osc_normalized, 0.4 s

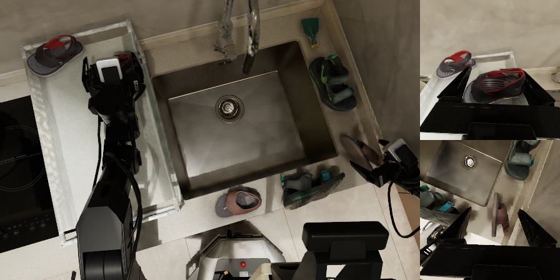R 358 -259 314, 58 34 -74, 57 -82 6, 94. L 571 396 444, 94 27 -23, 23 -96 -17, 94. Camera 295 194 1054, 14 -3 -99, -2 -100 3

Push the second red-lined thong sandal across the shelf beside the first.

[0.000, 0.000, 0.000, 0.000, 0.000, 0.000, -1.00, -0.075, 0.118, -0.025, 0.002, 0.001, 0.004, -0.99]
